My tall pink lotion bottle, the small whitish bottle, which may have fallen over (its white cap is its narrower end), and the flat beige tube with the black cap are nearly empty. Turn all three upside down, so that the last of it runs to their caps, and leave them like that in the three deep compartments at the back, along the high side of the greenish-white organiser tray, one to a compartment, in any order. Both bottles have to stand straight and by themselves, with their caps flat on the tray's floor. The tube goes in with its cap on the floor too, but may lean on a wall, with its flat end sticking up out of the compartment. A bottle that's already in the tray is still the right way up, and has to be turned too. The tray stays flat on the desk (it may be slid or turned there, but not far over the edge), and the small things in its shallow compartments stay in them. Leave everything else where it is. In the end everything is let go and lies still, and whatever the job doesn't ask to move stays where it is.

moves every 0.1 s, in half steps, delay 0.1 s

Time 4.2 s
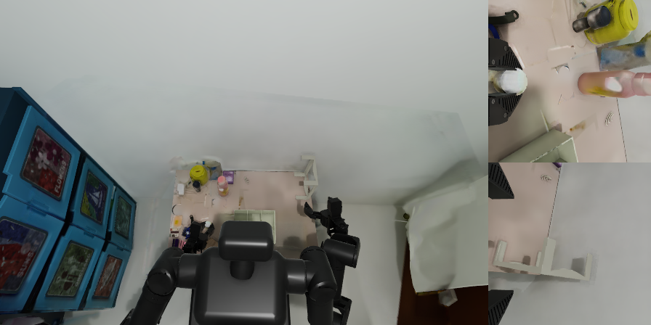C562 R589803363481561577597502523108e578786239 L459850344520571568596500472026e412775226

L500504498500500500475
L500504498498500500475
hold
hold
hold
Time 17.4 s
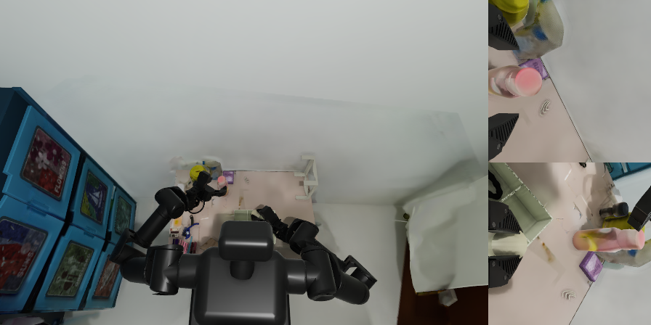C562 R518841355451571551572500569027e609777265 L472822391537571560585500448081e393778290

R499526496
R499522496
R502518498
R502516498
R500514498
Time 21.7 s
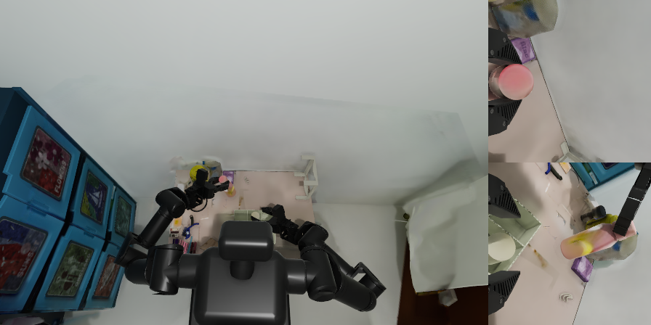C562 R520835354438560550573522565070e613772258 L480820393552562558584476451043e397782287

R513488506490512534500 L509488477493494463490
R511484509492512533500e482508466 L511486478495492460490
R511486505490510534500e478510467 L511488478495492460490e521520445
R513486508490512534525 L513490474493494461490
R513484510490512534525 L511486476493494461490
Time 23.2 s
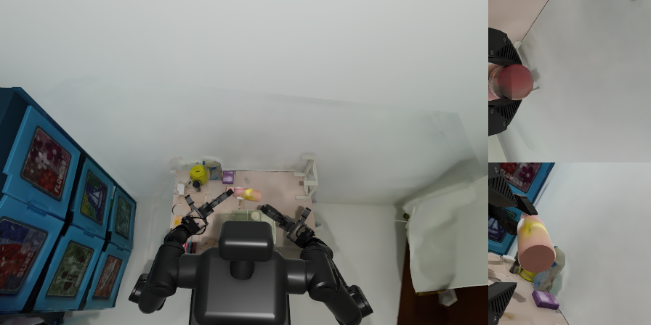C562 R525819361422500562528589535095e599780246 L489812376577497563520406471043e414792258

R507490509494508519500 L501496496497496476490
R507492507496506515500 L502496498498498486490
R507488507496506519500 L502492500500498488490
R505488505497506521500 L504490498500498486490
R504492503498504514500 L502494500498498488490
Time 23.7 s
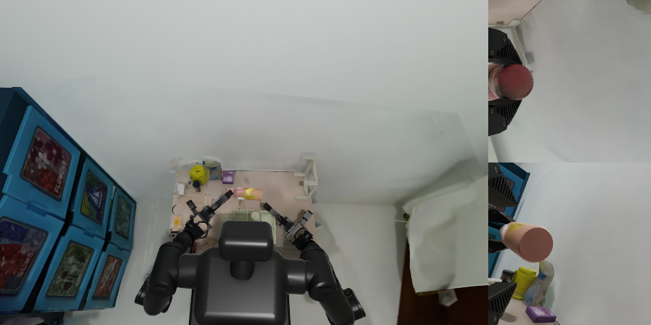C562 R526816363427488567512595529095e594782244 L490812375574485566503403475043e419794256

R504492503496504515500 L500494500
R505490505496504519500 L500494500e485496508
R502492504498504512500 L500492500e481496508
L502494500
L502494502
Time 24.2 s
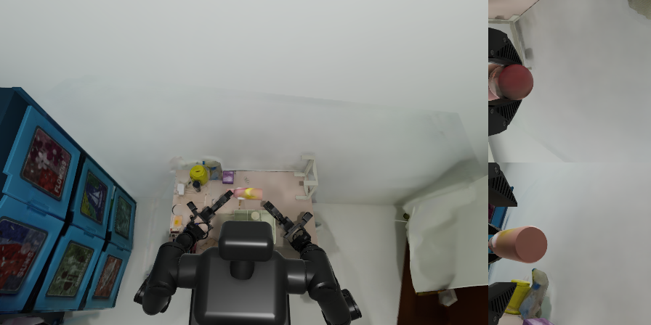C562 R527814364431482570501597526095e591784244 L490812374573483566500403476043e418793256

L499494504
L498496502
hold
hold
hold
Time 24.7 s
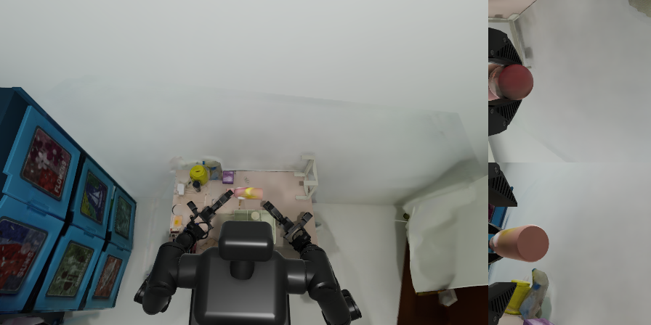C562 R527814364431482570501597526095e590784244 L490811375573483566500403475043e418793256

hold
R487494512
R475488525
R470482530
R473486528
R477490523
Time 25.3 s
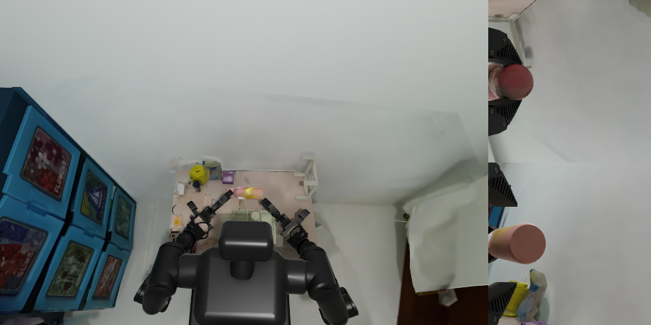C562 R523812368431482571501597525095e589786246 L490811375573483566500403475043e418793256

R482494518
R486498514500500500480
R487500512500500500480
R487498510502500500484
R489498511502500498493
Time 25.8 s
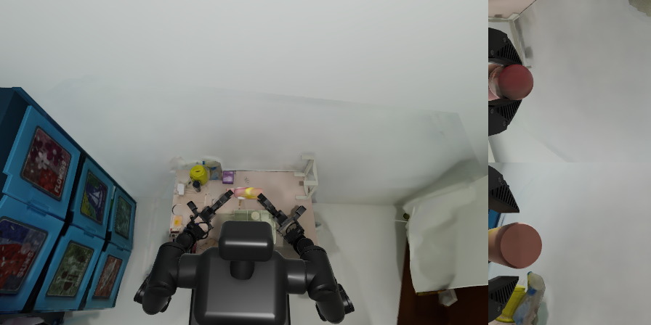C562 R520811372432481571500597526079e586788249 L490811375573483566500403475043e418793256

R489498509
R491498509500498500460
R491498507500498500460
R495500505500500500460
R496500502500500500460
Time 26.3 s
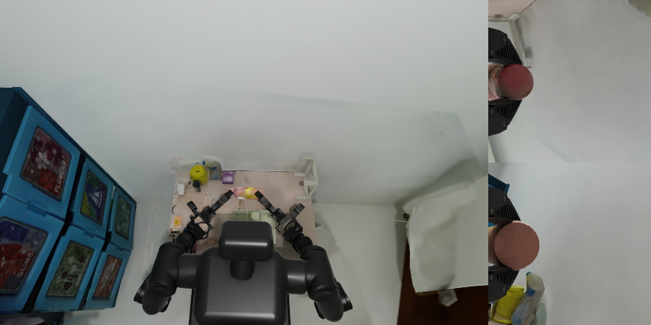C562 R518811374431482570501597526047e585788250 L490811375573483566499403475043e418793257

R496500501500500500460
R496500501500500500460
R496500501500500500460
hold
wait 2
L502500498500500500534
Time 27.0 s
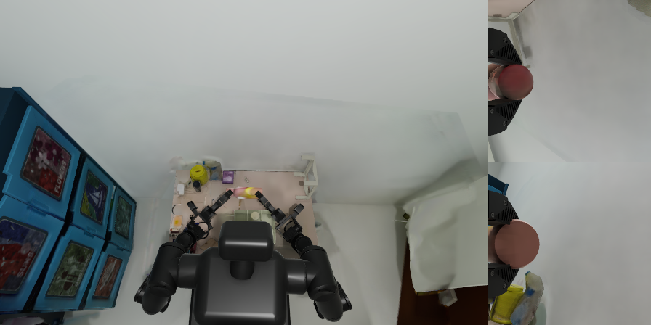C562 R518811374432482571501597526043e585789250 L489811375573482567499403475043e418793256

L502500498500500500534
L476504487502502502530
R504496501 L449512478502504504514
R506492499503498492490 L442524469508512515500
R509486495504498481490 L453532462515520522500
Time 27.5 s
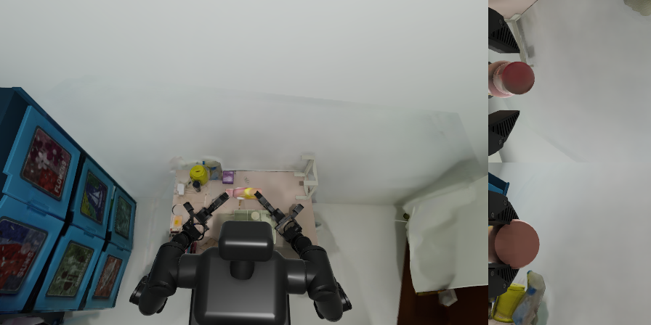C562 R517811373431483570502597526043e586788250 L484812371576482563501404472075e413791256

R515482488504496469490 L469534466517522526500
R516480482504494465490 L484530472517524526500
R516476482505494463490 L493526473517524524514
R516476482505494461490 L490528471517524526514
R516476482505494461490 L490528471517524526511
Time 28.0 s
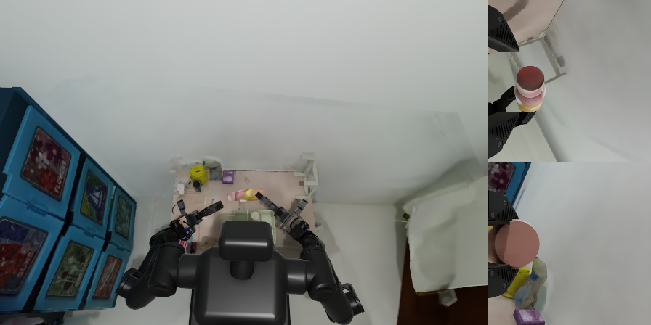C562 R520807371426501567528591529043e595783248 L479819362590493543514411456082e401786262

R516476482505494461490 L491526473519524524500
R514476482505494463490 L491526473519524524500
R514474482505494463490 L490526471517524524500
R516476482505494461490 L490524471517524524500
R516476482505494461490 L492524471519524524500
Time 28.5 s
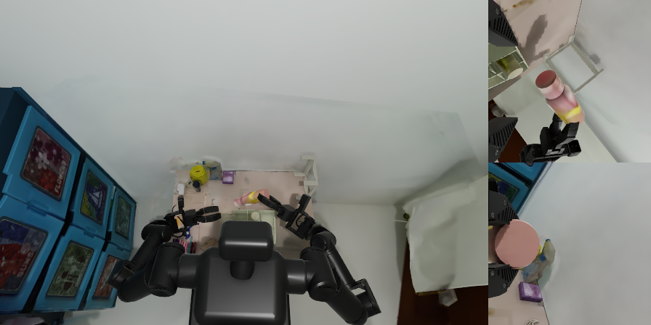C562 R523802367427525564556576534043e606775248 L477827353597509521521424438089e394781269

R516480484505494463490 L493524473519524524500
R514482482505494463490 L494524470519524524500
R516492480505492461490 L494522470519524524500
R516498480505492463490 L494522470517524524500
R520504481505494463490e520480516 L492522471517526524500
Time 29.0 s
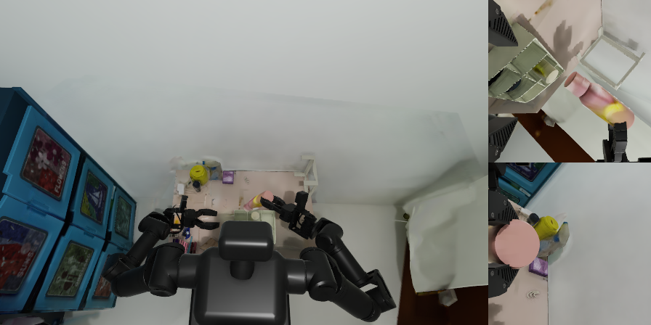C562 R528800362437547562576551540043e616767252 L475834345595530503521441422089e388777273

R520504481507494461490e518484518 L494520470519526522500
R518504484507494461490 L494520470519526522500
R518504484507494463490 L494522469519526524500
R516506480505492463490 L494522469519526524500
R516508480505492463490 L494522470519524524500
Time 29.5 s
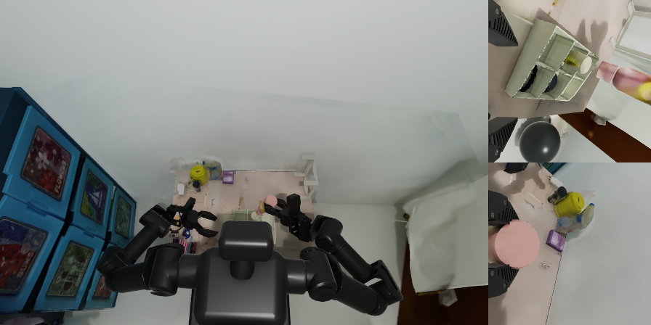C562 R533803357453564561587520545043e621762258 L473841337585551488512459410089e384772277

R512510484504494469490 L494522470517524524500
R509514489503496477490 L496522468517526522500
R503516494502496488490 L496522470519526522500
R500518498501498494490 L494522470519524524500
R500518500 L496520472517524524500
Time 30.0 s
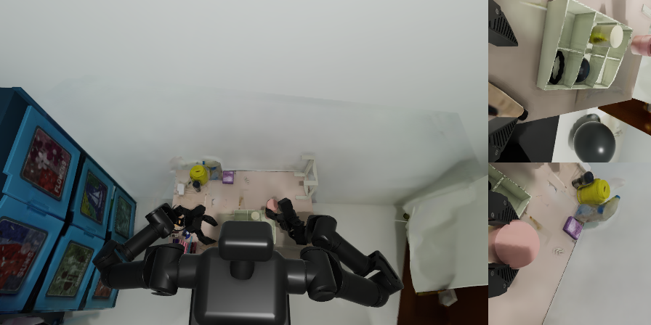C562 R536807354465571561587501549043e623761264 L471848329567572481498476403089e382768280

R502518502 L498518472517526522500
R502516502 L499514474517526522500
R502518498 L497514476517526524500
R502514498 L499512478517526522500
R502510498 L501510480517524520500
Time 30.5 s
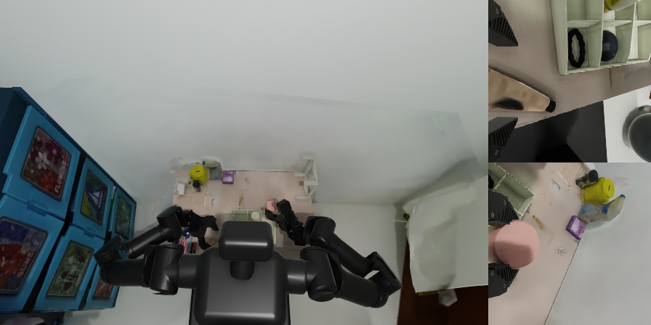C562 R536810354465571561587500549043e622762264 L468854323544588482480490403089e381767283

R500506500 L504504487510516513500
R500502500 L504502487508516513500
Re506490501 L499506492512518517500
Re508488503 L506504487509516511500
R504500501 L502504488512516515500
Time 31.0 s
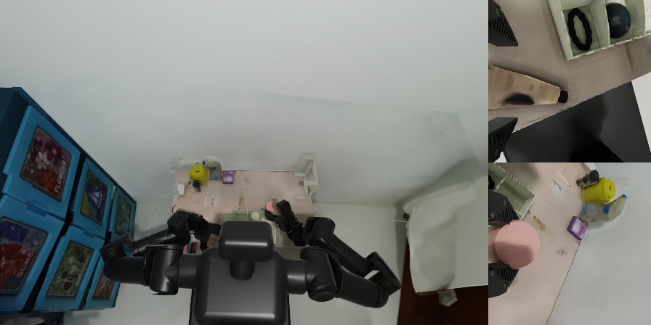C562 R536811354465571561587500549043e622762264 L468856321527595486465497406089e384769286

L499506490515520520500
L508502487508516513500
L505502491505512509500
L499504496509514511500
L503502494505510507500
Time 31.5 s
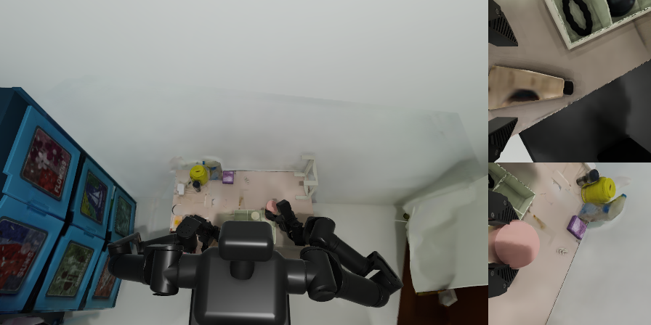C562 R536811354465571561587500549043e623761264 L467857319512599494453500412089e387773289

L503500494
hold
hold
hold
R498522500
R498544502502500500490
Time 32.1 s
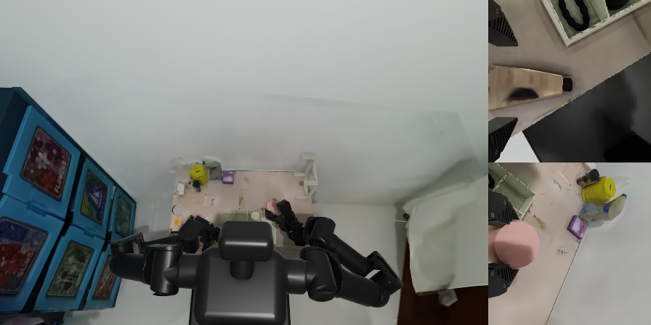C562 R536812354466571562587500549043e623761264 L467857319510599494451500413089e388774289

R498556496
R497552492
R497544494
R496534497
R496526497
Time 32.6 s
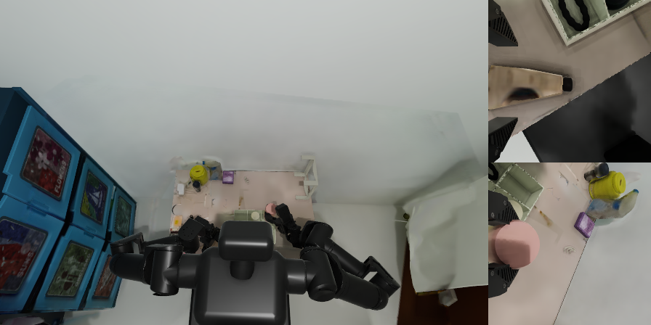C562 R536823355466570562587499549043e621763261 L467857319510599494451500413089e388774289

R496520499
R498518498
R498516498
R498514498
R498510498
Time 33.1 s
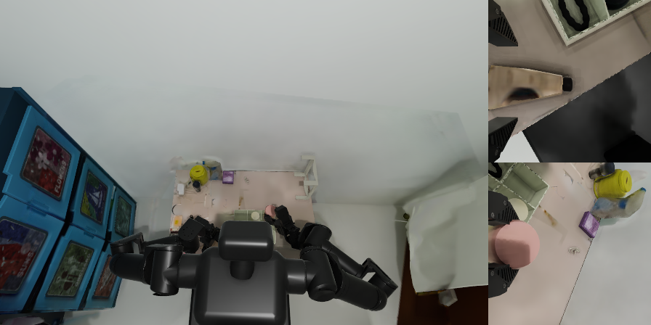C562 R536828354466571562587499549043e620764260 L467857319510599494450500413089e388774289

R498508500
R496510501
R496506501500500502540
R498502500500500502540
R500502498500500500539
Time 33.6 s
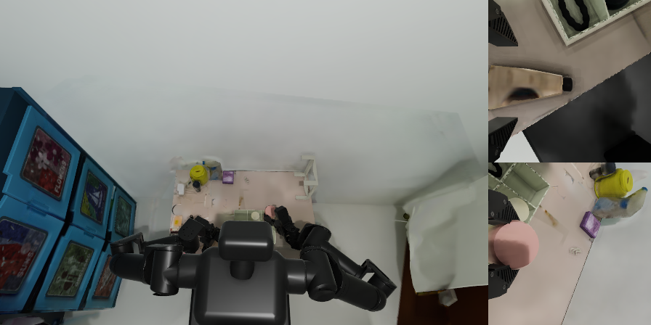C562 R536829354465570562587500549054e619765259 L467857319510599494450500413089e388774289

R500504498500498500522
R500502498500498500508
R502502498
hold
hold
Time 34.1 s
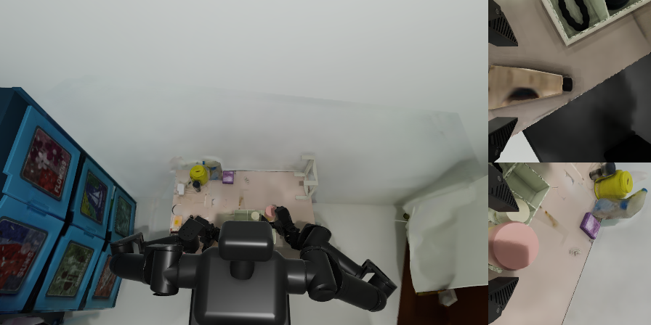C562 R536830354465570562587500549084e620765259 L467857319510599494450500413089e388774289

hold
L498514500
L496528501
L496530501
L499526496
L501516496
L501514494
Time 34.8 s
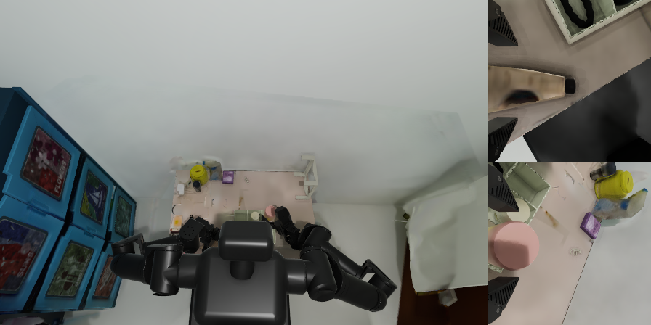C562 R536830354465570562587500549084e620765259 L467862319510599495451500413089e389775289

L502516498
L501518496
L501516496
L501512494
L501510494500500498460
